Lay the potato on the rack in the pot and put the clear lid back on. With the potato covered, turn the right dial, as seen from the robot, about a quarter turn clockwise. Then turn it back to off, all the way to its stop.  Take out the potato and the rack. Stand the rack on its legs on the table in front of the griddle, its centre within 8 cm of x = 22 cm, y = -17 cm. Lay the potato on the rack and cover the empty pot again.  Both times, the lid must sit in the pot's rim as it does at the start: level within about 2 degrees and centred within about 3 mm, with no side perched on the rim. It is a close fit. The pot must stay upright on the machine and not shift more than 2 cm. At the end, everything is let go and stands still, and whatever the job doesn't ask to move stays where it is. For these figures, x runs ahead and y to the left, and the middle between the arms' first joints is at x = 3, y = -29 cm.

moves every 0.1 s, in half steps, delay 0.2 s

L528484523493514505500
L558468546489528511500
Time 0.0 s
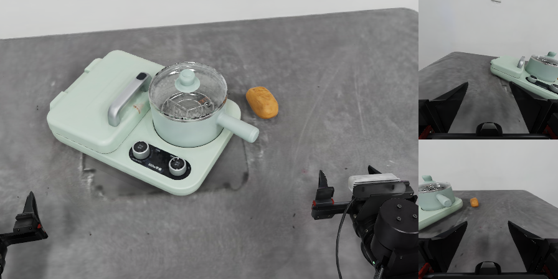C552 R560662360489525596599502511086 L414659344495516598598484508086

L580444567490540515500
L589434576490544517500
R484504537484494494500 L594440578486548517500
R466506575469488491500 L597448576486548517500
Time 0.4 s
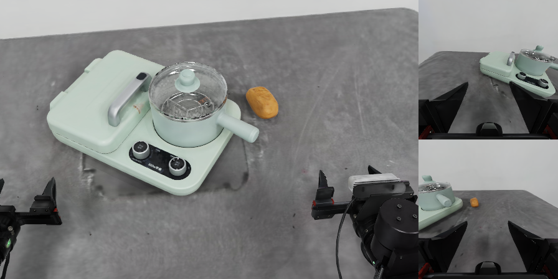C552 R560664360489529595599502511086 L429651356518529594598492484086

R452486612467484489500 L599460575484548516500
R443480627465480488500 L599468575482548518500
R443494627457478488500 L599474575482546518491
R443510619451478485500 L599480573482546516491
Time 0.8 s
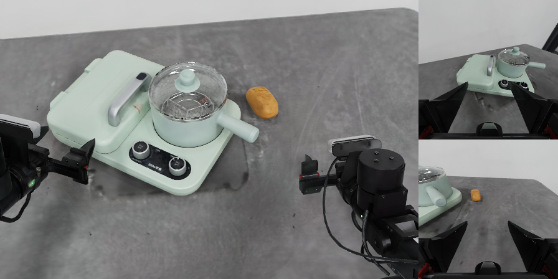C552 R551664381483554582598498521086 L447641372541540582590498456085

R444518613447478484500 L601486573482546514489
R447522607445480484500 L601490573482546514493
R450522595447480484500 L594494566485542512491
R455526584447482484500 L584500559485540512493
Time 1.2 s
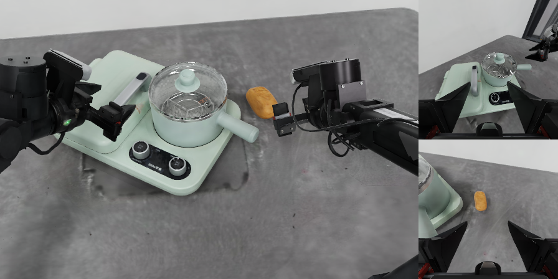C552 R542664403481576563595498532086 L464636386556550566576500435073

R468524557457484488500 L566506543487532511494
R476524536467488493500 L551510529487524509500
R487518509478492496500 L527514513489514505500
R496516498488496499500 L512516503494508501500
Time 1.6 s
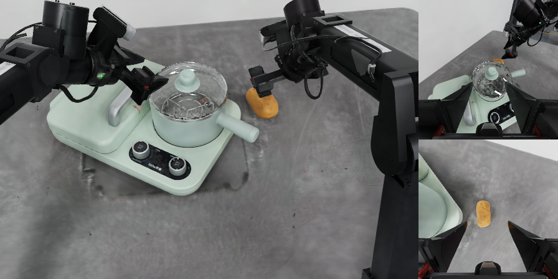C552 R535666418482590540591499541086 L477634396565557551562500422065

R499512494494498499500 L504516498
R498512498 L502514502
R498512498 L502514502
R498510500 L502514502
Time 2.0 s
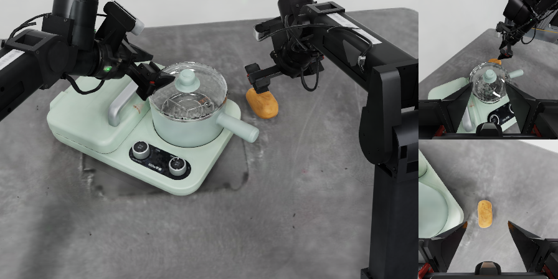C552 R535666418483591537591500542086 L478634396566558548560499420065

R498508500 L502510502
R498504500 L502506500
hold
hold
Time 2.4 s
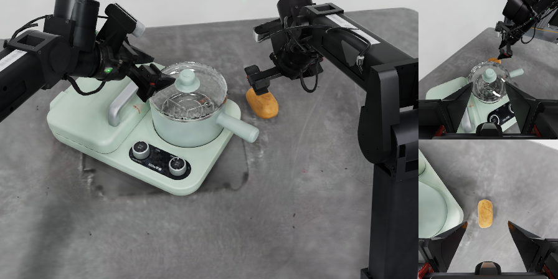C552 R534667418482592536590501543086 L478636396566559547559498420065

hold
L523520514500500500493
L543542529500500500493
L552552538500498500492
L552546540500498500495
L538528536
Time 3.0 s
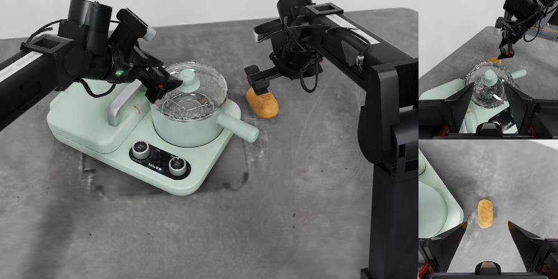C552 R534667418482592536590501543086 L485643399566560545558497418057

L527520529
R489530513500500500495 L514508518
R477560524500498500495 L505500509
R479574526500500500491 L499498506
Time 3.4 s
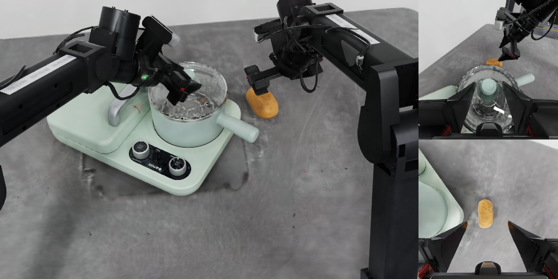C552 R534669418482592536590501543084 L491648404567559545558497418054

R484568522500500500493 L499498506
R492554519502502500491 L498500504502496500460
R496548516502502500494 L498500504502496500460
R501526510 L500502502500498500460
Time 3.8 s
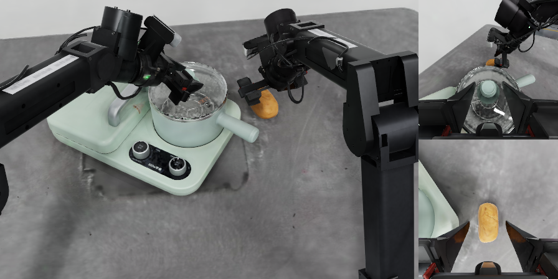C552 R530683422482592534589501545073 L491648405566559546558498419041

R501510506 L498500502500498500470
R502500504 L498500500500498500470
R504500504 L498500500500498500470
hold
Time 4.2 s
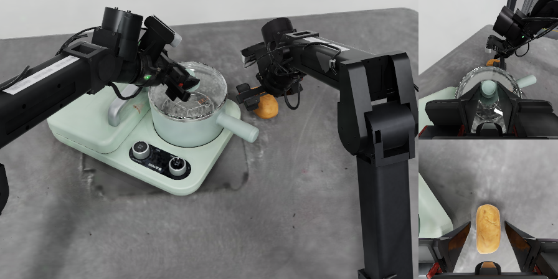C552 R530686423482592534589501545071 L491648405566559547559498419030

hold
hold
hold
hold
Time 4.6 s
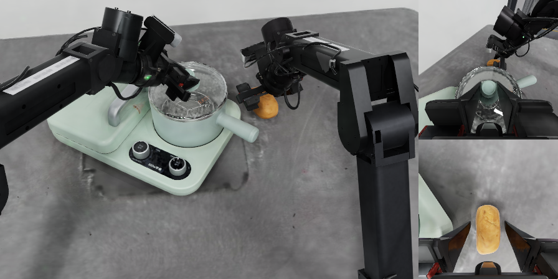C552 R530686423482592535590501544071 L491648405566559547559498419030

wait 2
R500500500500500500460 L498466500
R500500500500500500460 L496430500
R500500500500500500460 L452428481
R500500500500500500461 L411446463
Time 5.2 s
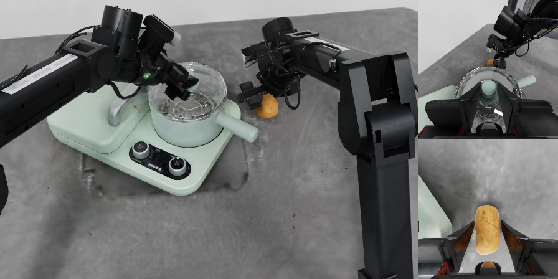C552 R530686423482592535590501544040 L490644405564561546560497420030

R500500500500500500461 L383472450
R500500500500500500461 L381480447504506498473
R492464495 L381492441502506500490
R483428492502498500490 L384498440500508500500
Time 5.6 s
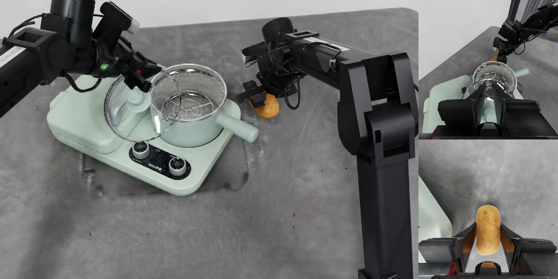C552 R530686423482592535590501544040 L469636397564559549562498421000

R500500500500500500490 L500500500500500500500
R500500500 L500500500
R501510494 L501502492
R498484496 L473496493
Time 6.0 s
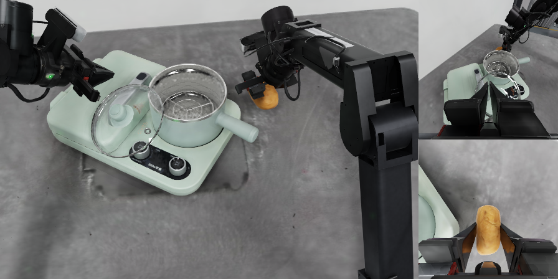C552 R529683423483592535590501544040 L460637393564559548561498421000

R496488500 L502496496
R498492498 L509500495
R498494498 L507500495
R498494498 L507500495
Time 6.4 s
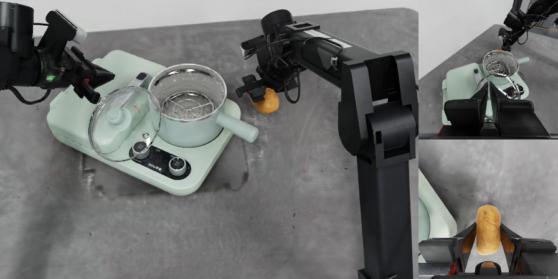C552 R529682423483592535590501543040 L456636393563559550563498422000

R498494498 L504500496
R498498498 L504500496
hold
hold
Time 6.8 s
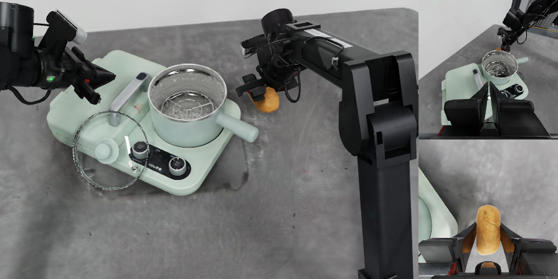C552 R529681423482592535590501543040 L456636392564559549562498422000

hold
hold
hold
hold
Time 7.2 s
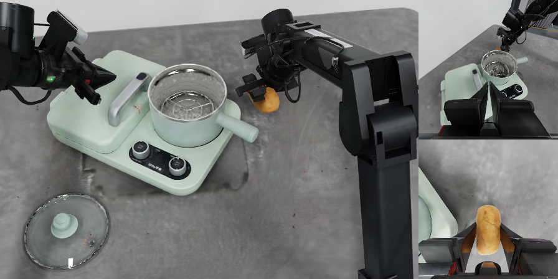C552 R529681423482592535590501543040 L456636392564559549562498422000

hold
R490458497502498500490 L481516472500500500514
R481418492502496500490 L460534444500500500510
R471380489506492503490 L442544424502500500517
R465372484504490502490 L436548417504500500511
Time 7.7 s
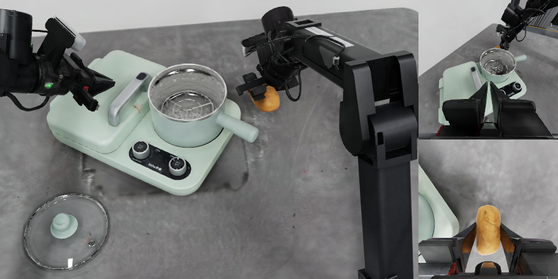C552 R528674423482592535590501544040 L453640386564560548562496422010

R460378476502486502490 L437550411504502500519
R455386469502480502490 L437550411504502500513
R433414451502480500490 L437550409504504498519
R412440439502482500490 L437552407504504498513
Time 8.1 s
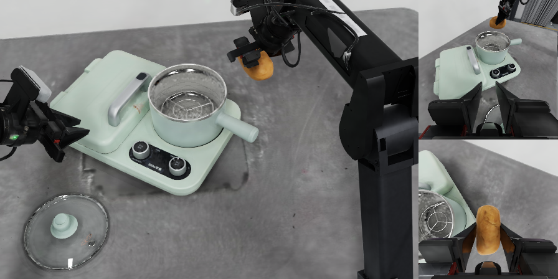C552 R520648421476589539586501552040 L440650369564559549563497422031

R403476432500490500490 L439554405502504500519
R408490438502496500490 L440552403502504500513
R432498457 L447548410502506500516
R451500473 L454544417504506498511
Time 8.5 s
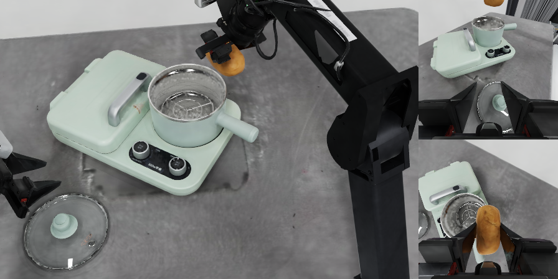C552 R499640406470588536579502562040 L426662349564559549563496422057

R481500492 L466532436504506498511
R496500502 L479522450502506498506
R505500509 L493508473502506500500
R505498509 L503502486
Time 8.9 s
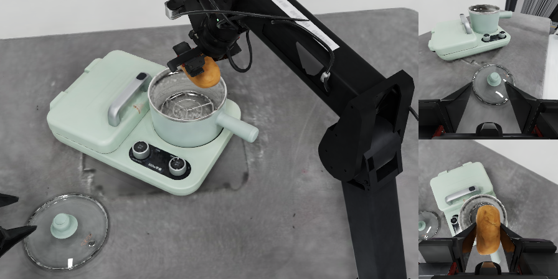C552 R494641403471589536579502561040 L419668339565558550562498421069

R505498507 L505498494
R505498507 L504498496
R503498506 L502498496
R502498504 L502498496
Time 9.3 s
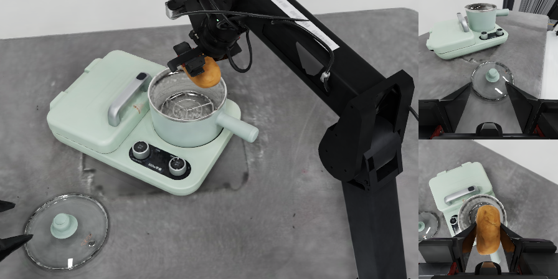C552 R494641403471588537580501560040 L419668338565558549560499420069

L502498496
hold
R500504500
hold
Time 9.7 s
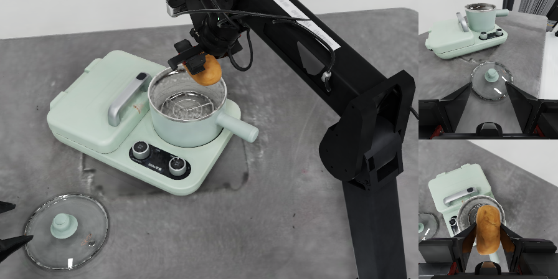C552 R494640404471588538580500560040 L419668337566558548560498420069

hold
hold
hold
hold
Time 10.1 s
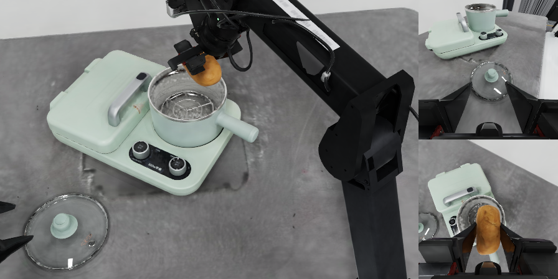C552 R494640404471588538580500560040 L419668337566558548560498420069

R484528498496500498490 L525522513502498498492
R470556499490500495490 L550546525502498498492
R468578501490500495490 L557556536500496500488
R470580499492500495490 L550554543502492500491
R481564504496500498490 L534542540502492502495
R489556507 L522528538502492502500
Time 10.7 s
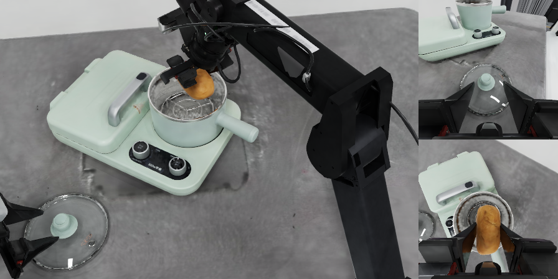C552 R490653404475591532580501560040 L431678341568556547559497419055

R494544503 L507512527502494504500
R496534504 L497506514502494504500
R496516504 L493504507
R496502504 L495504506
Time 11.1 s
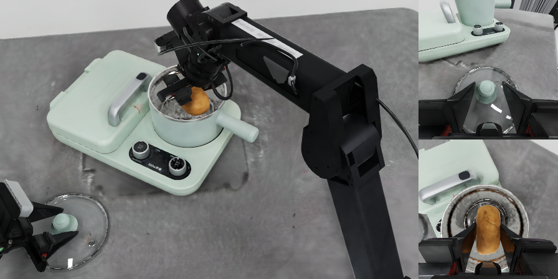C552 R489663404476592530580501560040 L434681344567556549561497421054

R498496502500500502523 L495504506502498504460
R498496500500500500523 L496504504500498504460
R498498500500500500519 L498502504500498502460
L498502502500500500470
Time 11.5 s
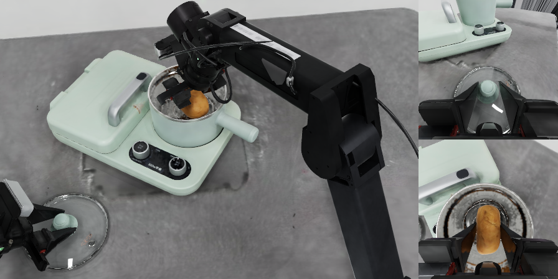C552 R489663404476592531580501559059 L434682345566557550562498421030

L498502502500500500470
L498500500500500500470
hold
hold
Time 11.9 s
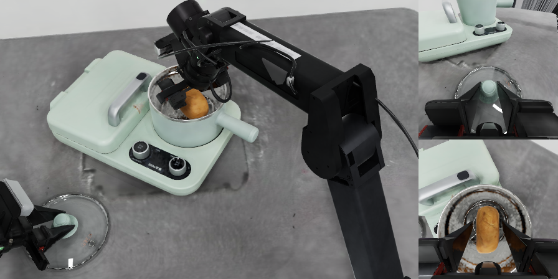C552 R489663404476592531580501559062 L434682345566557550562498421030

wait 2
R502468496502500502500 L502468502
R505434492504500502500 L506434505
R521418470506498505500 L515404512
R538422448506496505500 L522394516
R556452423502492502500 L539400530499500494490
R564476410500490500500 L552406544497500494490
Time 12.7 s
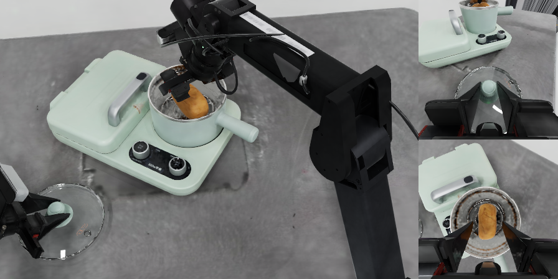C552 R494651397474591533580501560062 L435666348564559550562498422030

R557486413500488500500 L562410561499498492490
R548484427502488502500 L567418569499496492490
R536486443502488502500 L571418574499496492490
R527486457502490504500 L570416578501496492490
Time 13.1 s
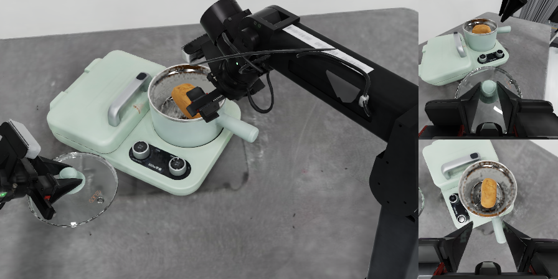C552 R506649381474592530577501564062 L446652358564560547563494422030

R512490477502494502500 L574422580503498492490
R503492492 L576432578501498492490
R498494500 L578444580501498494490
R498494500 L580450583503498494490
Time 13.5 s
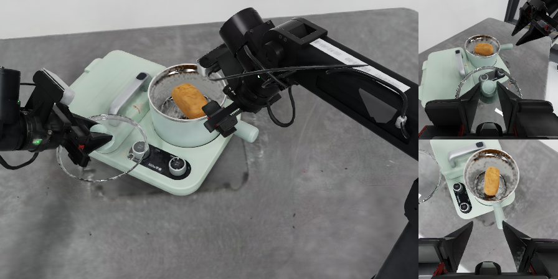C552 R508648377473592529575501566062 L460641373565561546564491424030

R498494500 L580464583503498494490
R498494500 L582474583503498494490
R498494500 L582480583503498494490
R498494500 L582480585505500492490
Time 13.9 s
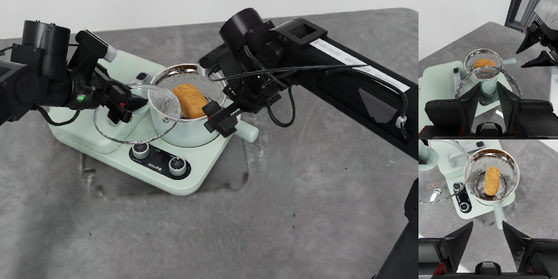C552 R508648377473592529575501567062 L473639386564561546565489425030

R498496500 L580480583505500492490
L578482580505500494490
L555504552505500494490
L530524525505500494490
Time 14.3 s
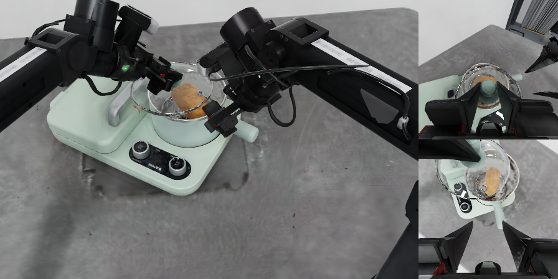C552 R508648377472591530574501567062 L488639402564561546565487425030

L513514513505500494490
L513494513509500495490
L511480511509502495490
L511478509509502495490
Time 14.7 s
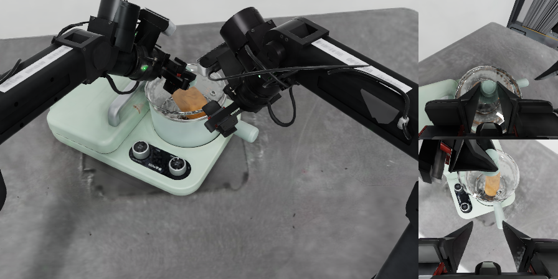C552 R508648377472591530574501567062 L489644403564562545566486426030

L511480507509502495490
L511480509509502495490
L509482507507502495490
L506488503
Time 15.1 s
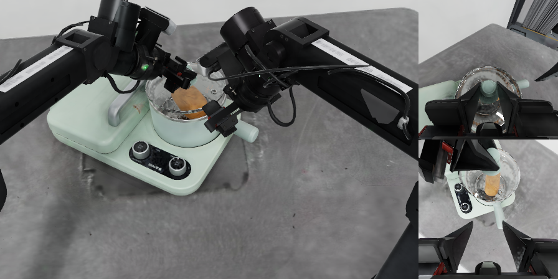C552 R508647377472591530574501567062 L490643404565560547566488426030

L504494500
L502496500
hold
hold
